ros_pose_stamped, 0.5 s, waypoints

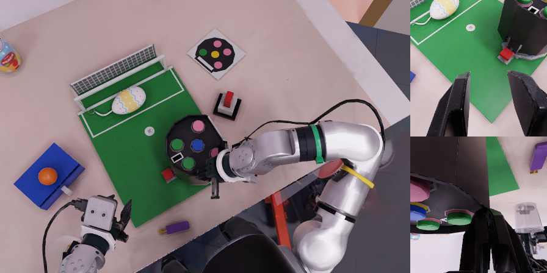R 246 -44 134, 30 51 -81, -87 49 -1, 2. L 278 127 164, 56 -59 -58, -72 -69 1, 34. Camera 93 36 915, 27 -17 -95, -52 -85 0
right_pose: {position: {x: 0.2463, y: -0.0440, z: 0.1343}, orientation: {x: -0.479, y: 0.821, z: 0.152, w: 0.269}}
right_gripper: {position: 0.0025}
left_pose: {position: {x: 0.2784, y: 0.1273, z: 0.1642}, orientation: {x: 0.818, y: -0.348, z: 0.419, w: 0.183}}
left_gripper: {position: 0.0343}

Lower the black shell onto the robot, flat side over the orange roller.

right_pose: {position: {x: 0.2434, y: -0.0440, z: 0.1233}, orientation: {x: -0.481, y: 0.822, z: 0.150, w: 0.265}}
right_gripper: {position: 0.0000}
left_pose: {position: {x: 0.2785, y: 0.1274, z: 0.1642}, orientation: {x: 0.818, y: -0.349, z: 0.419, w: 0.184}}
left_gripper: {position: 0.0325}
